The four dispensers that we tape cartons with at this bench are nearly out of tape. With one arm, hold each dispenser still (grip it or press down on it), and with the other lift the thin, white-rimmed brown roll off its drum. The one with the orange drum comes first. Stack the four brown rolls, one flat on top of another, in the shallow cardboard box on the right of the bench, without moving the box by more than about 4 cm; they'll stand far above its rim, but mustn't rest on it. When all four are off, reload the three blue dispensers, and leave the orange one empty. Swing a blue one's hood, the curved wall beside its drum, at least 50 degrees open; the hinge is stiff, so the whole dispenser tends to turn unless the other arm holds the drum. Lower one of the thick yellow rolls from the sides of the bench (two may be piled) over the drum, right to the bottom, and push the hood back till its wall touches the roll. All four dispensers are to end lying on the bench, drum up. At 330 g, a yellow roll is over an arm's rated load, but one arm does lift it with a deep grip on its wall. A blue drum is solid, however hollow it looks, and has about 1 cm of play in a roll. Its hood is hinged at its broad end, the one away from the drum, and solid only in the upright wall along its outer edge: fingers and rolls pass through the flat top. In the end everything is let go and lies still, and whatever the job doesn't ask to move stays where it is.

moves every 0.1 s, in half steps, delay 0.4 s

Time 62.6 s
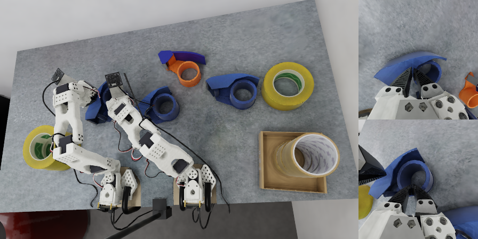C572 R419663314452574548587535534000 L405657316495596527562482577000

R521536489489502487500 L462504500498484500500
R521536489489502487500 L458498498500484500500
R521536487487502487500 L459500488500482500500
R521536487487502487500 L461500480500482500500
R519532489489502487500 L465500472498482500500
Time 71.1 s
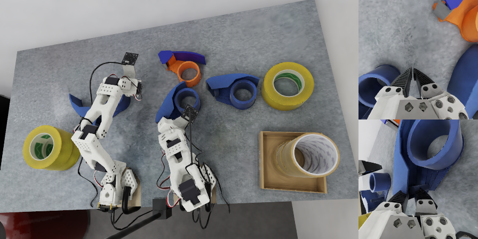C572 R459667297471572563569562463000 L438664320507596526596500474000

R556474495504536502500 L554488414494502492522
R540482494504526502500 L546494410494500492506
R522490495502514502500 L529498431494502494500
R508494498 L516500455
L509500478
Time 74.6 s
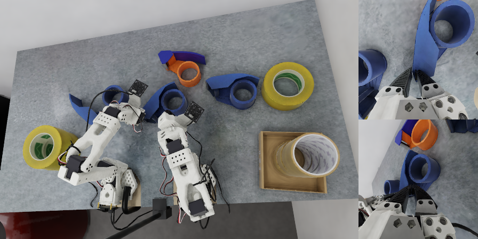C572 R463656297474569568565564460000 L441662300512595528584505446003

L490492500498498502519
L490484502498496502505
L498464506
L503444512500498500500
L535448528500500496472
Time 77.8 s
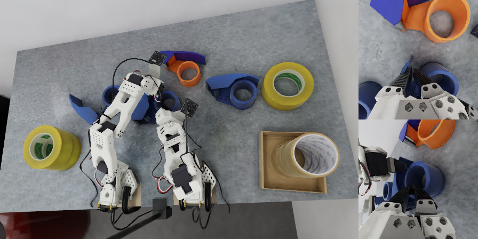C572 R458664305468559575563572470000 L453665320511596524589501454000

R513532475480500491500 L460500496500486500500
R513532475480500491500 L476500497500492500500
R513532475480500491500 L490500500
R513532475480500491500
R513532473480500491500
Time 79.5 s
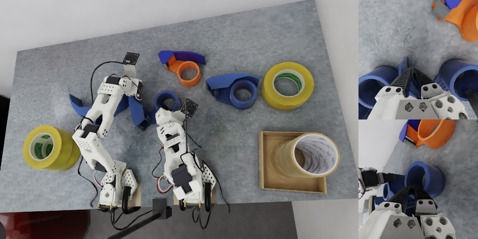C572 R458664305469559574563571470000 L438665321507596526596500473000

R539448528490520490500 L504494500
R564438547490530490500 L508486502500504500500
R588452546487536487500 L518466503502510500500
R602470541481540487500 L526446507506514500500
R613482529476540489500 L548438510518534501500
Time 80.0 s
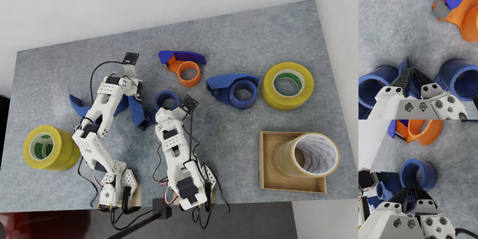C572 R461661303476573564566560456000 L438665321507596526596500473000

R617490521476538493500 L570436511530552501500
R620496506476538497500 L590452504536566504500
R622498494476538499500 L600464503544574504500
R615504481478534501500 L608482497548574502500
R607510473482532503500 L609494489550572502500
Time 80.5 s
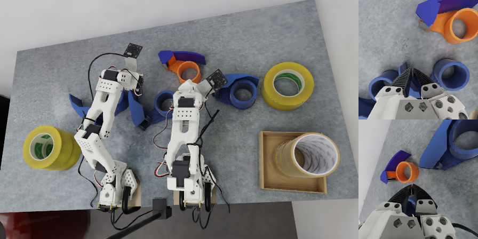C572 R486653312505584554550544426000 L444654323511594533590505457000

R577510474486522503500 L609508475548570504500
R551506480490514504500 L610508469550566502500
R524502491494504502500 L608518461548562502500
R510498494 L604528457548558502500
R502496498 L594544450542552502500
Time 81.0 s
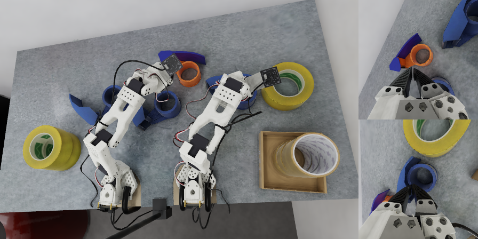C572 R515655309518593532522528406000 L471648323538574555545537419000

R502498496 L586542450540546498500
R502498496 L562536461530532499500
R502496498 L543520472520520497500
L525502487510510496500
L510500492
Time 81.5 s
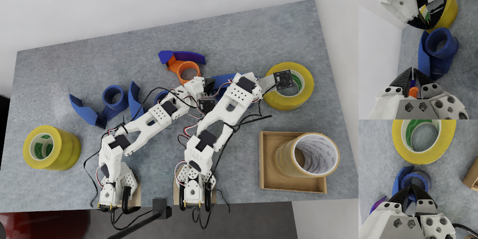C572 R520656307518594528517525405000 L498652313569547555503574433000

L504500496
L504500496
L504500496
L504500496
L502502496
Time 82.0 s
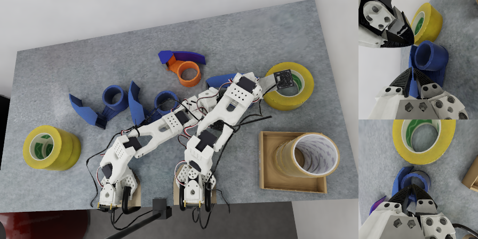C572 R520655307518594528518525405000 L505657309576540552496582443000

hold
hold
hold
R506506506 L512510505
R511512517 L524522507500502500500
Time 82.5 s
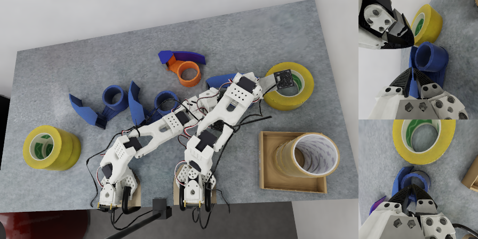C572 R520655307518594528518525405000 L506656308576539551496582443000

R517518525 L522534505
R521520527 L516538505
R515530519 L502538500
R508538510 L494532496
R497538514502498498500 L492534494
R489538520502494500500 L488538493496500506500
R480524535500488500500 L488536493496500508500
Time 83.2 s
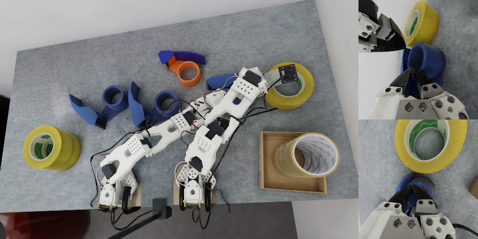C572 R523659312517595527518524405000 L510663310578538551496583444000

R470516547498482502500 L490532492496500510500
R462510552498478500500 L490532492494500510500
R462508548500480500500 L490532494494500510500
R460504548504480496500 L490532494494500510500
R462500548510480494500 L490532492494500510500
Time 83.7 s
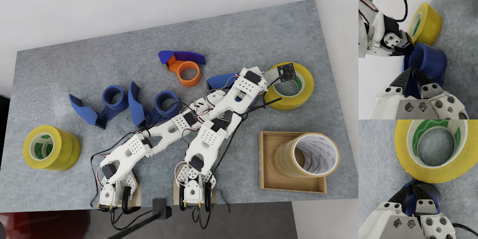C572 R524665318519593531522527406000 L511663310579532552501585447000

R456498544512480495500 L492528494494500508500
R452502538510480496500 L492524496496500508500
R457500530508484496500 L494520496496500506500
R463500522506486498500 L494518496496500506500
R477500513502492498500 L496516496
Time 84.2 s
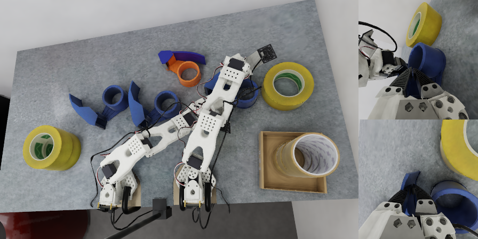C572 R514667329514592536539528412000 L510663310579532552501585447000

R490500508 L496514498
R494502504 L496510498
R496500504 L498508498
R494498504 L496510498
R494502502 L496510498
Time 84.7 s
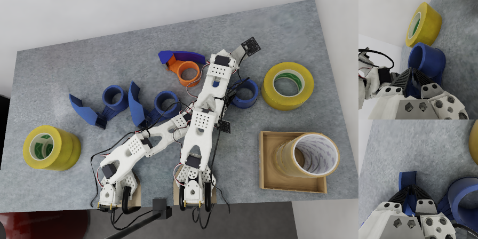C572 R507667334512591541548530418000 L510663310579532552501585447000

R496502502 L498510498
L498508500
L498508500
L496508498
L498508498
R502494500 L502500500500500500500
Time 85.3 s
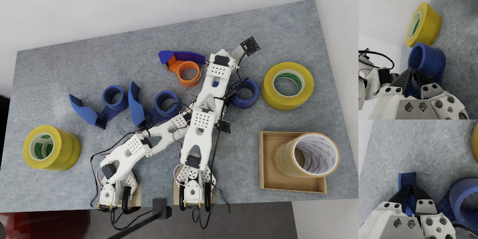C572 R506668335512591541549530418000 L510663310579532552501585447000

R506488498502502500500 L504492502502500498500
R512468493506504498500 L508478506504500496500
R519446489510506496500 L512468507504500494500
R526440465508504492540 L508452504504500494500
R533438441504502490540 L504434504504500494500
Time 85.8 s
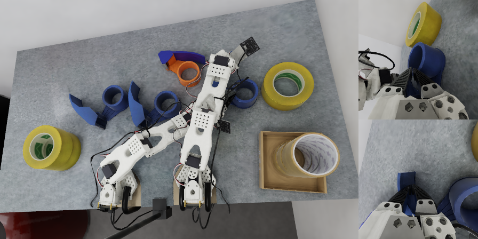C572 R506668335512591540549530418000 L510663310579532552500585447000

R547450428501502486538 L494418502502498496500
R562464423501502482519 L490400504502496492500
R581480430497502478507 L461400516503488486540
R595490438495502476500 L435402529503478482540
R602504451493502476500 L406422534499468482537
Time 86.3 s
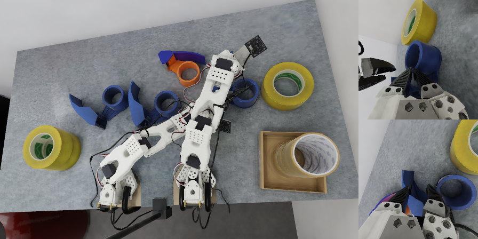C572 R510654326517588545551531420034 L508664309576543550493581442000

R604510461493502478500 L394426531499464480518
R603524473491504482500 L391434521499462480507
R603526481495504482500 L395436515501462480500
R577520486495502488500 L397438513501458478500
R553510488496502492500 L395440511499454478500
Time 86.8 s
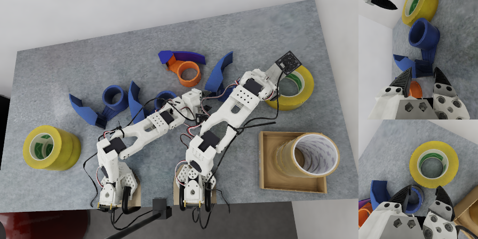C572 R532651311534584541558516420046 L489658309564555554497572430042

R526502493 L389442517495444480500
R510502492 L385440527495434478500
R504500492 L385438525497428476500
R504500492 L383440517497424476500
R504500492 L386442503499424478500
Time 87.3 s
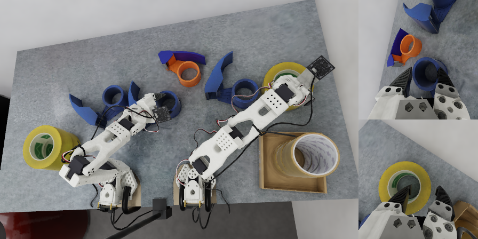C572 R552656308545581538559505419046 L458656308542564564529558424046

R502500494 L390440495503422478500
R502500496 L399440483505422478500
L403438476509420482500
L403440476511418484500
L403442478511416484500
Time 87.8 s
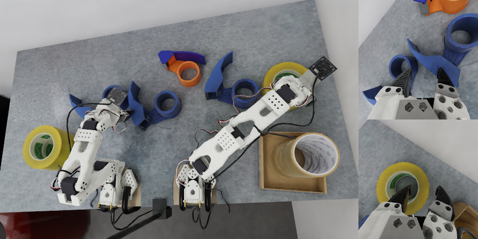C572 R553656308546581538558505419046 L426654305506580560581531450046

L393444485509410486500
L380448490509408486500
L375448480510408490500
L373448468510410492500
L403450474512434503500
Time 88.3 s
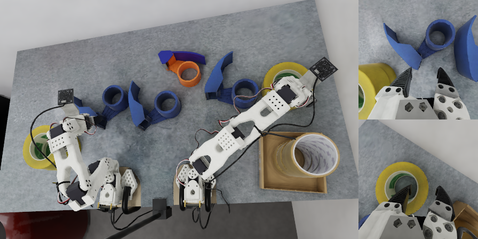C572 R553656307546581537558505419046 L401650294484591539598509519046

L421454476514450509500
L452458492513474515500
L474458505515492521500
L480460505515496523500
L480460505515496523500
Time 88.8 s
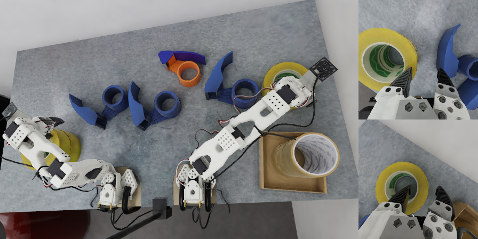C572 R553656307546581537558505419046 L377647286484597516561497579046

L480460505515496521500
L480460507515496523500
L486472505511498517500
L492482502506498510500
L494488502504498506500
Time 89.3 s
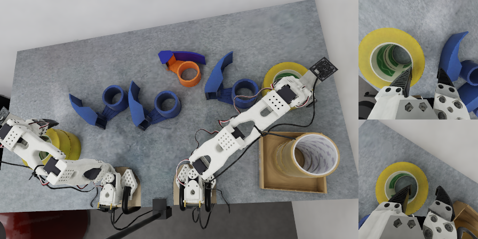C572 R553656307546581537558505419046 L375647285484597515556497583046

L496492502
L498496502
hold
hold
hold
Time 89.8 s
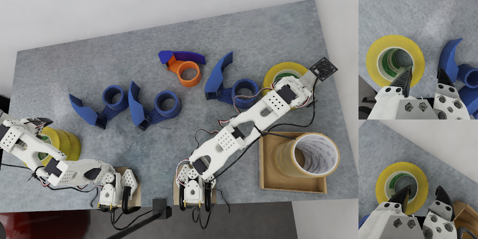C572 R553656307546581537558505419046 L373643285477595519555496583046

R498514498498500502500 L498514498
R498526496498500504500 L496526496
R498544494496500506500 L498544496498498498500
R500552494498500504500 L500554496
R500550494498502502500 L506550500
R500542494 L510538504498504498500
R502522496 L510522506498506498500
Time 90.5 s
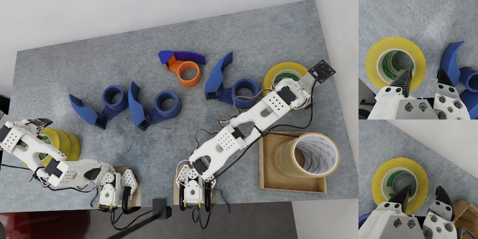C572 R552660307543583536558505418046 L372646285475595520554496584046

R502510494500502502500 L510510504498506498500
R500506494 L508506504
R500506496 L504506502
R500506496 L504504500
R500506496 L504504500
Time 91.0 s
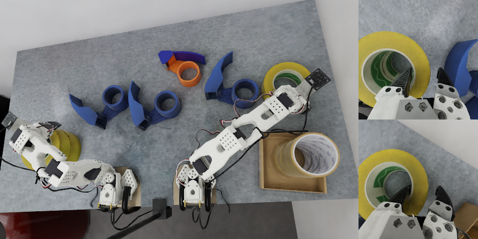C572 R553668306543583535557504418046 L372654286475595520554496584046

R500506496 L504504500
R500506496 L504504500
R500506496 L502502502
R500504498 L502502500
R500504496
R500504496
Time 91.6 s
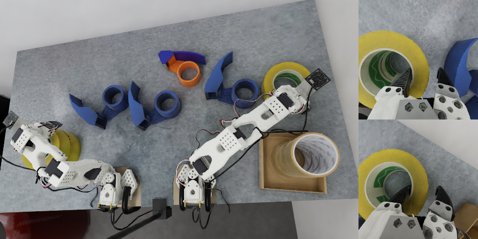C572 R553668306543583535557504418046 L372655286476595520555496584046

hold
R500504498 L500500500500500500460
R500506500 L500500500500500500460
R500506498500500500460 L500500500500500500466
R498506498500500500460 L500500500500500500475
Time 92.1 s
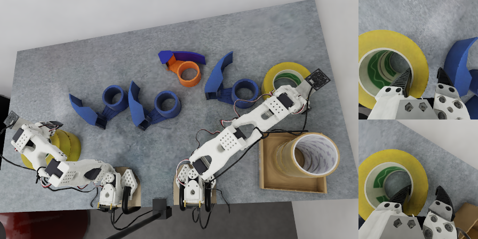C572 R553668306544583535557504418046 L373655286476595520555496583046

R500504498500500500466 L500498500500500500475
R498504500498500502470 L500498500500500500475
R498496500498500502470 L500488500
R500486500500500500470 L500478500
R500472500 L506464510500506500490
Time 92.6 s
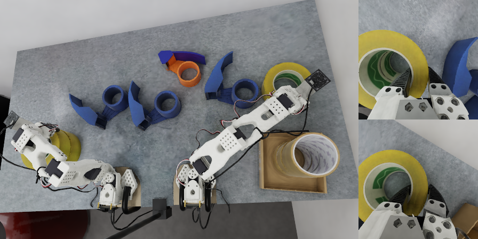C572 R553668306545582535557505418031 L373655286476595520555496583026

R500460498 L509450522502512504490
R502448500 L522442551506528508490
R504436502504500494490 L535442570509540512490
R508424504509500488474 L555452577508548510490
R512414505513500483474 L563456573508550508490
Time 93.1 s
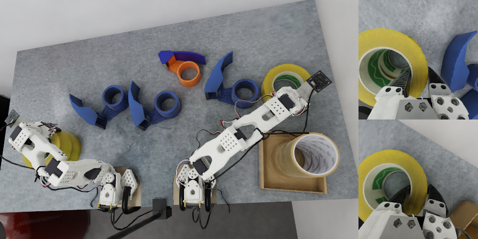C572 R553669304542585532555504417029 L376653286482597517558496582025

R512406503513502479475 L573464567510550508490
R512396503517502475490 L579470564510550506490
R512396503517500475490 L588478552508550504490
R506404502515500479490 L592480546510550504490
R500422506511498482490 L596482536510550504490
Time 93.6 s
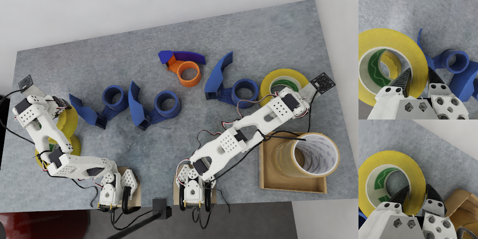C572 R550665300534590526553504415026 L390644303488596524585497553025

R497426512511496480490 L599482529510550504490
R475436519513490481490 L601482517510550502490
R453448526511484482490 L606482509512550503490
R423466530511474484490 L606488499512550501490
R400480533509466486490 L603492491510548500490
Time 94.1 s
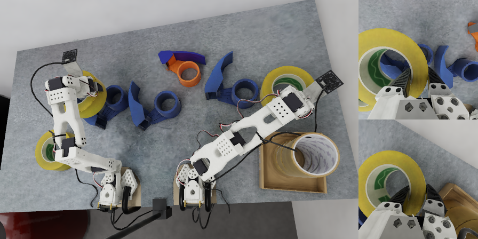C572 R550656297535590526552504414026 L415643314499596527600499508025

R413480530511468486490 L599502483510546500490
R427482527511472486490 L597510476510546498490
R459480526509480488490 L590512466510544498490
R483480521508488490490 L582514462508542498490
R493478518508492490490 L560508467506532496490
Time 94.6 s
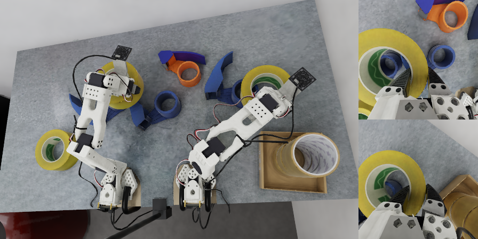C572 R535654299534589532563504422026 L443645312509596525593501462025

R495478518508492490490 L543500472508522494490
R497476516508494490490 L525496483506512494490
R497476516508494490490 L514486497508506492490
R497476518508494490490 L510478504510502490490
R499476518508494490490 L508478504508500492490
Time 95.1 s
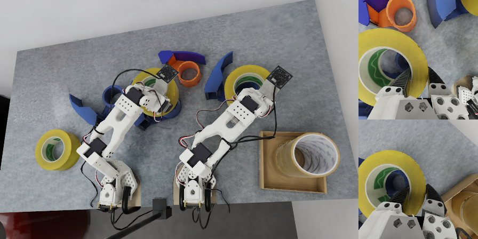C572 R528654301532587536570504428026 L463652302516597520573502431025

R501482512506496492490 L506480506508500492490
R504482506506500494490 L506480508510500492490
R504486504506502496490 L506478508508500492490
R504488504504500496490 L506478506508500492490
R504490504 L506482506508500492490
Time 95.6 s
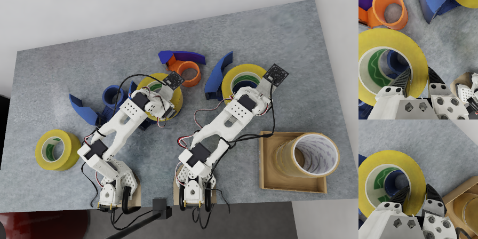C572 R526654302532587537572504431026 L465654299516597519570502428025

R502492504 L504488506506500494490
R502492502 L504494502
R502494502 L502496502
L502496502
hold
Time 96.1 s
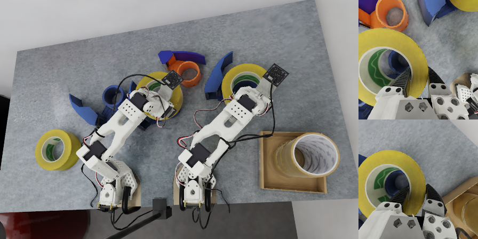C572 R526654302532587538572503431026 L465652300518596521570503428025

hold
hold
hold
R498500502 L502502496500502500490
R498498504 L506506492500504500490
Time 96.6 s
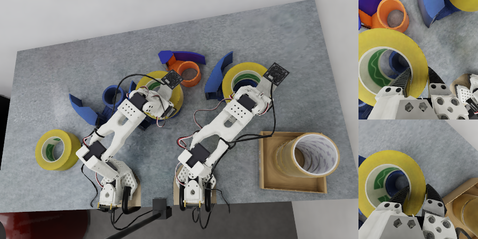C572 R527653303533586539572503431026 L465652300519596522570503428025

R498500506500498500490 L509510486498506502490
R496502506 L507516482498508502490
R498508504 L503522488498504504490
R500518502 L498524494
R500524500 L496526496
R498530496 L494528496496500504490
R500536492494502506490 L496532494496502506490
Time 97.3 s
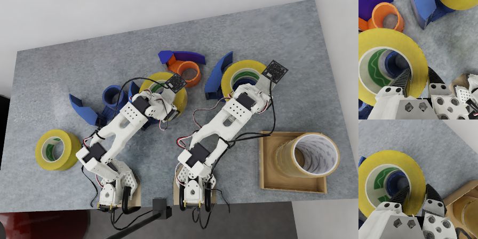C572 R526652304533585541573503432026 L468652298521595523567503425025

R505538488494504506490 L496532492494502506490
R504532490494504506490 L496530492494502508490
R500530492494504506490 L496536490492502510490
R502522492496504504490 L494532490492502510490
R500514492 L492528490492502510490
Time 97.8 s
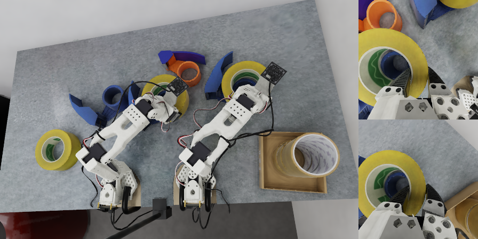C572 R527655305534585541574503432026 L468656299523594524566503425025

R498514492 L492526490490500510490
R498512494 L491528488490500510490
R498512494 L492526490492502510490
R500512494 L491526488490502510490
R500510496 L494520490492500508490
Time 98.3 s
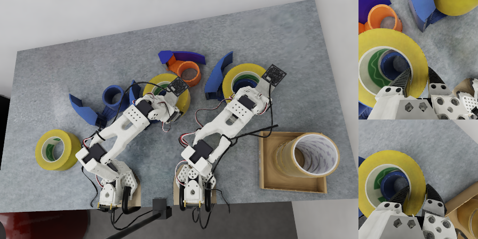C572 R527658305533585540573503432026 L469656299525593526566503425025

R498506498 L494518494494500506490
L494510496496500504490
L502488504
L506482508506498494490
L506484508506500494490
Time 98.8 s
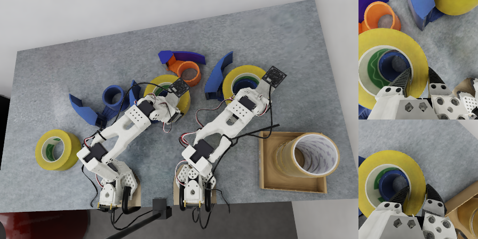C572 R527659304532586539573503431026 L469660298521595522565503424025

L502490504
L500494502
hold
hold
hold
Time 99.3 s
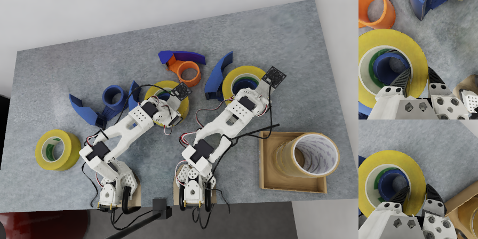C572 R527660304532587538573503431026 L468662297519596520565503424025

R500506500 L500506500
R500510500 L502510500498500502490
R500518498498500502490 L502520500
R500526496 L500530498
R500528494496500504490 L498534496496500504490
R498526494 L492538492494502508490
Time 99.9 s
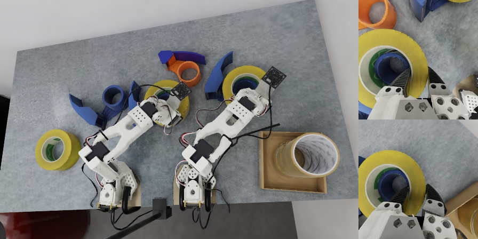C572 R527660304533586539573503431026 L468661297519596520565503424025

R498524494498502502490 L492534492496502506490
R496526492496500504490 L492532490494500506490
R494524490494500506518 L489532487492500508518
R492522490494500506518 L489530487492500508518
R494520492494500506516 L488528489492500508515
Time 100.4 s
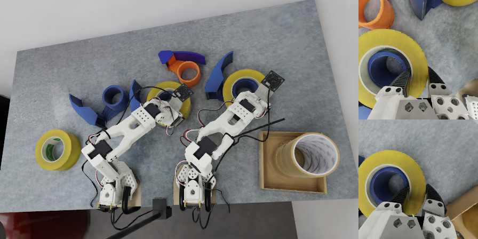C572 R527665304532586538572503431026 L469665297520596521565503424025

R490518492492500508505 L489526487492500510500
R490514492492500508500 L488518489492500508500
R490510492492500508500 L490512492492500508500
R492492494492498508500 L488498491492498510500
R492478496492498508500 L488480493492498510500
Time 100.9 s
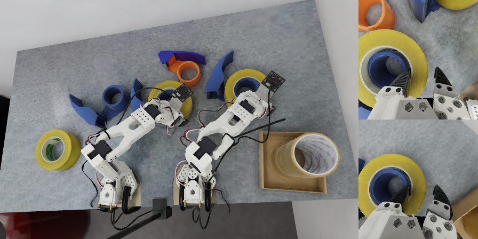C572 R528665305535584541572503431042 L470665298523595523565503424041

R484464509492490506500 L478466507492490508500
R471460519490482506500 L465462518492482506500
R444468543488460501460 L434470537492466506505
R421482560486444499460 L412480548492454504505
R403494564484438497470 L394488547492448504500
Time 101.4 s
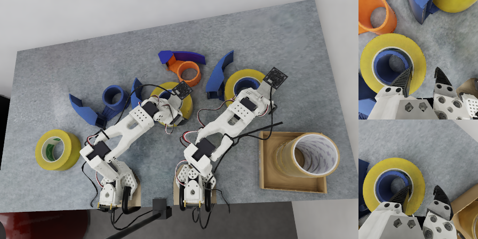C572 R528660305534585540572503431042 L469660298521595522565503424041

R393504559480436497490 L388492539490446502500
R386512549480434495500 L383502529490444502500
R382514539482436493500 L379512518490442500500
R379518524480436493500 L376518502488442499500
R377520518482436491500 L376524488486442497500
